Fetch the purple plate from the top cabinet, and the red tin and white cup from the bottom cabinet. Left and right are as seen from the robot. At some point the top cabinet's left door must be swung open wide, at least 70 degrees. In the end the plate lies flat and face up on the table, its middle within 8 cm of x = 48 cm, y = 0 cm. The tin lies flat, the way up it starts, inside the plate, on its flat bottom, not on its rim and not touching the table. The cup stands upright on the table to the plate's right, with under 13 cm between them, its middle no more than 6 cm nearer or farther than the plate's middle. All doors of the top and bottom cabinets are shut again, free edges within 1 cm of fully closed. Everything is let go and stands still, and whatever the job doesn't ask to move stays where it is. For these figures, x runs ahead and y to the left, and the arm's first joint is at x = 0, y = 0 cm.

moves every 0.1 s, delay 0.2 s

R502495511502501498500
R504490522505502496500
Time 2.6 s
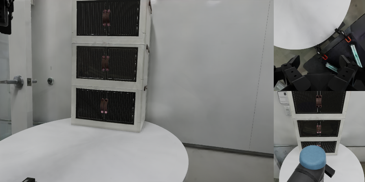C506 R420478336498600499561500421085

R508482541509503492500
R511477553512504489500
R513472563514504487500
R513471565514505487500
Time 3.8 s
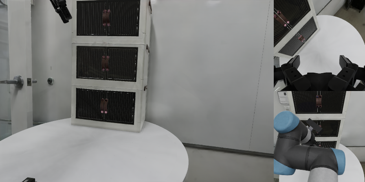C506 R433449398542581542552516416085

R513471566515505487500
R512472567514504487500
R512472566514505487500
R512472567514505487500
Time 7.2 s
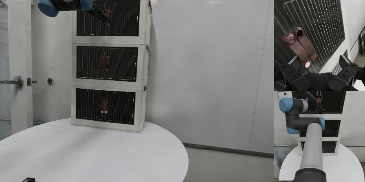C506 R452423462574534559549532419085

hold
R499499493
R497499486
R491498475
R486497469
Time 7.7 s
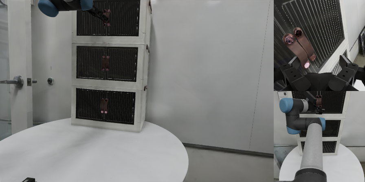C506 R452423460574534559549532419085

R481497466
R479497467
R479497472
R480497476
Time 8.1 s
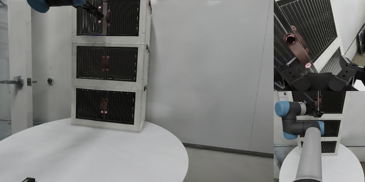C506 R446423449574534558549532419085

R488497486
R494497493
R499497499
R499497499
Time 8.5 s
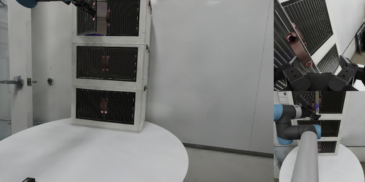C506 R441423443574534559549532419085

R499497499
R499497499
R499497499
R499498499
R499498499
R499498499
R498498502500495499500
R497498506499489497500
R495499512497478494500
R493501516495472492500
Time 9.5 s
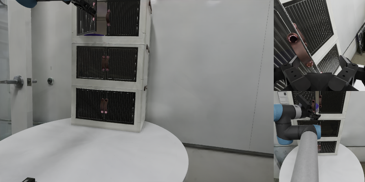C506 R441422444571533563554531422085

R492502519494467491500
R492502519494467491500
R492502519495466491500
R492503518495466491500
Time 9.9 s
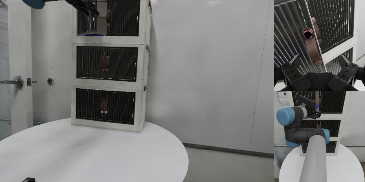C506 R438422450546532583583520447085

R492503518495466491500
R492503518494467490500
R492504516495471491500
R493505514495475493500
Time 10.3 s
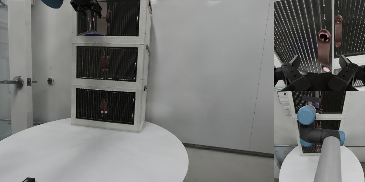C506 R434422457511534594599507486085

R490505503497486496500
R487503493498495498500
R473502476498506500500
R461500465498511500500
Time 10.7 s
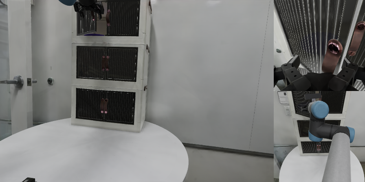C506 R431423458493537593600500507085

R446500463498516500500
R440500468498518500500
R433501480498519501500
R432501487498519501500
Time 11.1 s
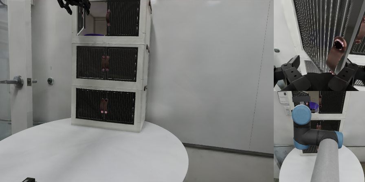C506 R414422446510540591599500489085

R432502500498519501500
R433503508498518500500
R446504512498514500500
R459505510498510500500
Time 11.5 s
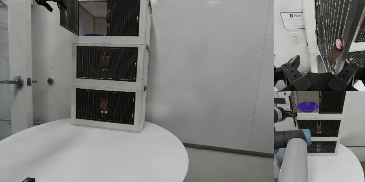C506 R390421444532542585593500464085

R479505491498504501500
R488505473
R501504457499498502500
R505503455499498504500
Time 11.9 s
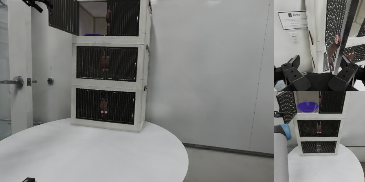C506 R380422441539543581590500457085

R526502465500501512500
R542502477501504519500
R558503489501507525500
R560504493501509527500
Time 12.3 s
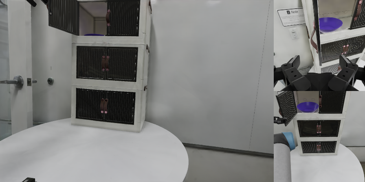C506 R388422428534547581589511456085

R552505507502513528500
R542506519502517529500
R529507533502520528500
R523508539502522528500
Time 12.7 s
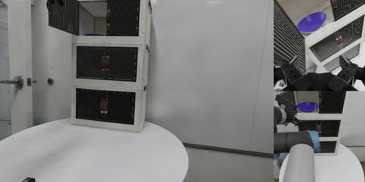C506 R407422429528556578572541444085

R517510543502523527500
R517510544501523527500
R517510544501523527500
R517510545501523527500
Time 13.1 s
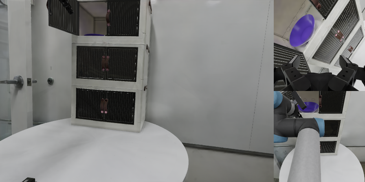C506 R414424443529564571534562430085

R517511543501522527500
R516511542501521526500
R513510533501516520500
R509509525501512515500
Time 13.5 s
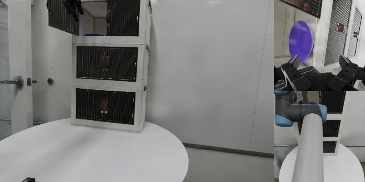C506 R420425458525572565491568428085

R505508513500506507500
R502507507499503503500
R501506502
R500506503
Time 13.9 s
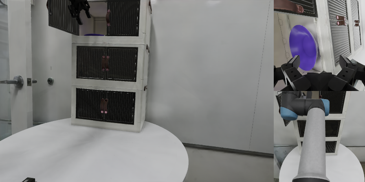C506 R422426464523574563475567431085

R500506502
R500506502
R500504501
R500503501
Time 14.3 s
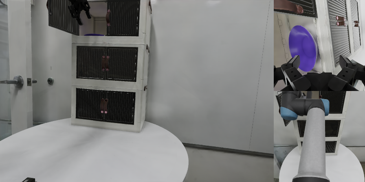C506 R422427464523574563474567430085

hold
hold
hold
hold
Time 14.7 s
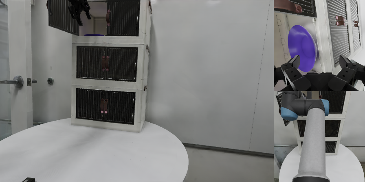C506 R422428464523575562474567430085

R502502504500497500460
R503504507500495500460
R505505510500493500460
R505504510501494500460
R505504510501494500469
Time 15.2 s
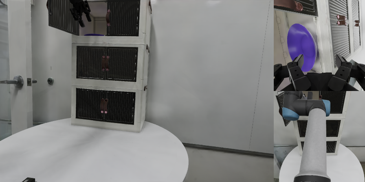C506 R423429466520575563478566428056

R505504509501494500481
R506504510500494500494
R506503510500494500500
R505505512500495500500
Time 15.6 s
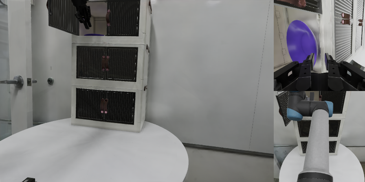C506 R425431470514575565484567427025

R504507512501497500500
R504508514
R504508515
R504505517
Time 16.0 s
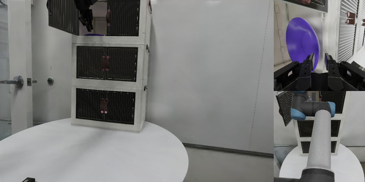C506 R426434474511574566487567427024

R504503517
R503502516
R502504515
R501506512
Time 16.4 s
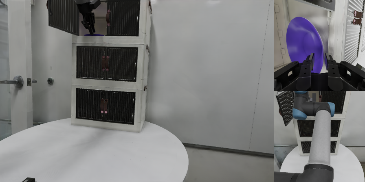C506 R428436480511574566487567427024

R501508510
R500505505
R499501503
R498498501
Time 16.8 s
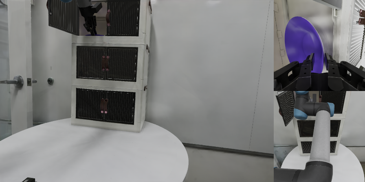C506 R429439484511574566487567427024

R498498501
R498499500
hold
hold
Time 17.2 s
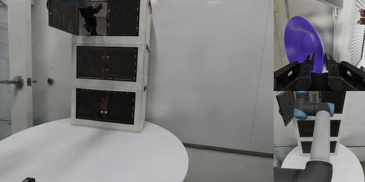C506 R428438484511574566487567427024

R499498500
hold
hold
hold
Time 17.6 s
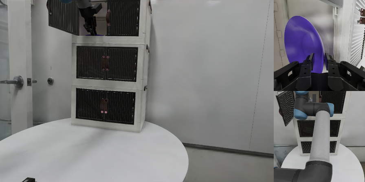C506 R428438484511574566487567427024

hold
R500500500500500500476
R500499500500500500476
R500499500500500500476
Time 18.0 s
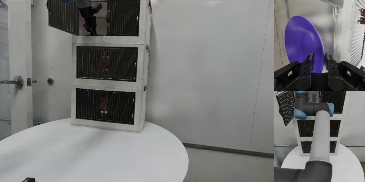C506 R428438484511574566487567427024

R500500500500500500491
R500501500500500500495
R500500500500500500495
R500500500500500500495
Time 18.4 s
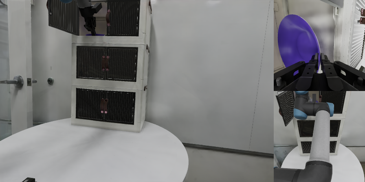C506 R428438484511574566487567427006

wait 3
R500489497496500504495
R501478494493499508495
R500471489495499518495
R500473486500499525495
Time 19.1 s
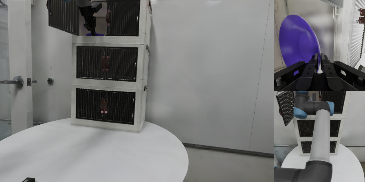C506 R428434483508577563484563424005

R499474483504500532495
R499471482505500534495
R498472479506501534495
R498471477506501533495
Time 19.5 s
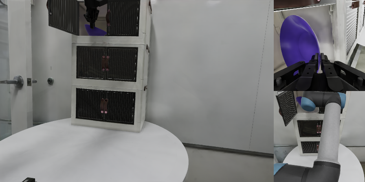C506 R426425478479574564463555425006

R497476467505501525495
R497480459503500519495
R493487441502500509495
R491490430501500504495
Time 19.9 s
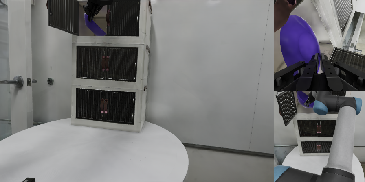C506 R425418468456559568446543428006

R488493421
R488495421
R492505422502497495495
R496513423502494491495
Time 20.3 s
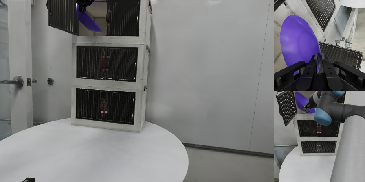C506 R420417441454557568444540428006

R503526427502491486495
R507532429502489485495
R510540433503488484495
R510543435503487484495
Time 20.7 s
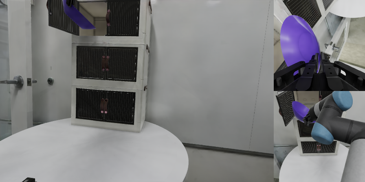C506 R420426414456563564458549423006

R511551444503487485495
R511557450503487485495
R512566461503487487495
R512569468504487488495
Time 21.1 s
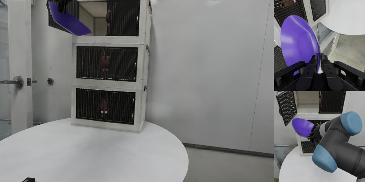C506 R424445393458569559482557420006

R513573478504486491495
R513573482504487491495
R514575485503487492495
R514576484504487491495
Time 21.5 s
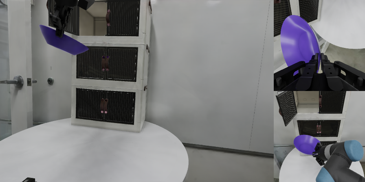C506 R428472383457572555504562422006

R514577484504487492495
R513576485504487492495
R513576485503487492495
R513577485503487492495
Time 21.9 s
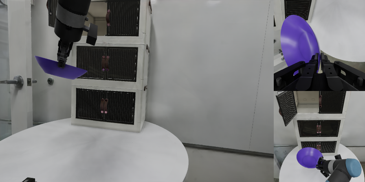C506 R432499378456574551523564427006

R513577484503487492495
R513577485504487492495
R513577485504488492495
R512578486503489493495
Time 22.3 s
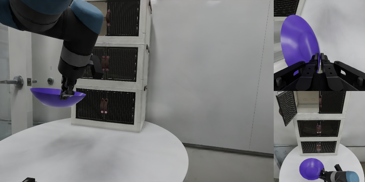C506 R437527373456576547542564436006

R509578489502491495495
R506578492501494497495
R503569495501497498495
R502559497
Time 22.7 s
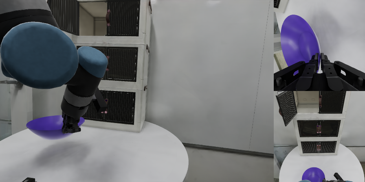C506 R440556369456578544554562444006

R501540498
R501527499
R501511499
R502505500
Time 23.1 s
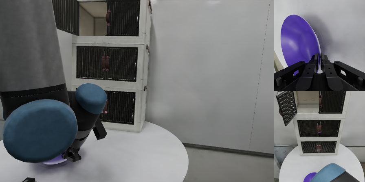C506 R440573368456579544556562445006

hold
hold
hold
hold
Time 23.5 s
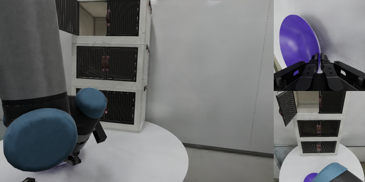C506 R441574368456579544556562444006

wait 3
R501498499500500501540
R502496498500500501540
R507484493500500500540
R512473489500500499540
R512464495502502497540
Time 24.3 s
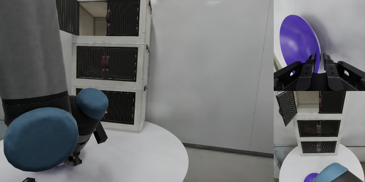C506 R441573367455578544555562444028

R509463504504504495540
R500460526508508490534
R493458542511511486523
R487454556513513483512
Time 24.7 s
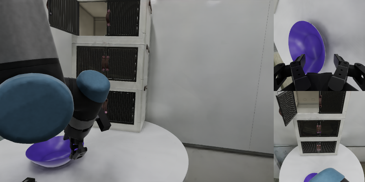C506 R445560368463579549556561444073

R486452559514514482500
R488457564514515480500
R489464568514517480500
R494482572512518480500
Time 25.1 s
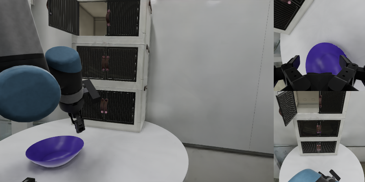C506 R441543390491574567560557444085

R497494575510519482500
R501512574507520483500
R503519573506520484500
R504526571505519485500
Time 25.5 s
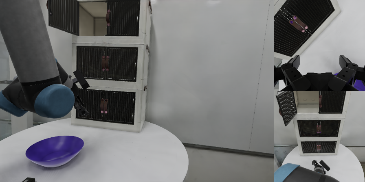C506 R441540417526563574559550437085

R505527570505519485500
R504527568504519486500
R504526566504518486500
R502520551503514489500
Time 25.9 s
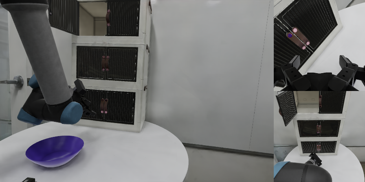C506 R444549443555550567551544426085

R501515536503510492500
R498508516501505497500
R497504507
R497501500
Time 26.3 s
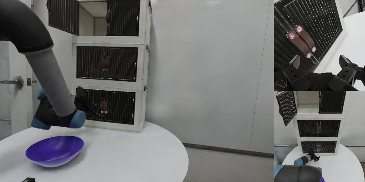C506 R445555458570540559544541420085

R497499501
R497499501
R498499501
hold
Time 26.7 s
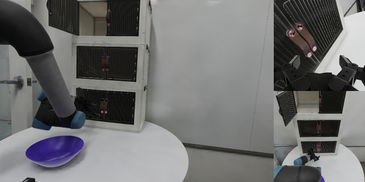C506 R445556458569541559544541420085

hold
R504499506500499499500
R509499511
R512500512
R512501508
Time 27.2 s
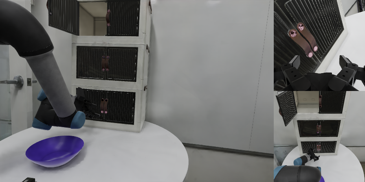C506 R445555460569540560545541421085

R511503503
R510503500
R509504498
R509503498
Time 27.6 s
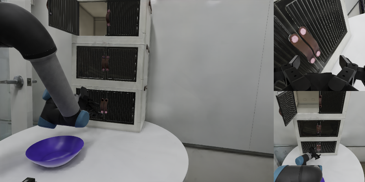C506 R449555462569540560545541421085

R507503498
R505503498
R503503498
R503503498
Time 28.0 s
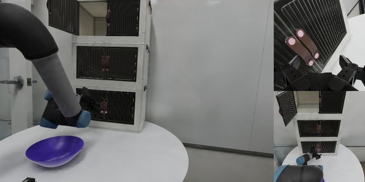C506 R450555462569540560545541421085

R503503498
R503503498
R503503498
R503503498
R500503492
R498502486
R493501475
R488498470
R483497467
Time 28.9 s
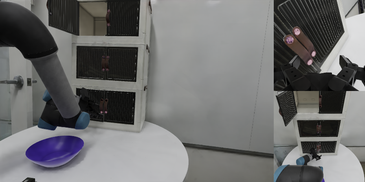C506 R449556458569541560545540420085

R480496469
R480495474
R481495478
R489495488
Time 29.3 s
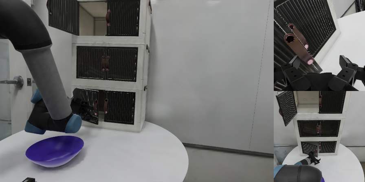C506 R442556446569541560545540420085

R495495496
R500495501
R500495501
R500495500
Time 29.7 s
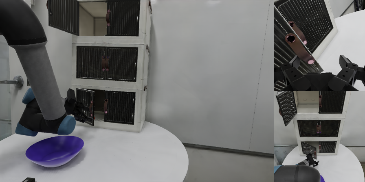C506 R440556443569541560545540420085

R500495500
R500497500
R500498501
R500498501
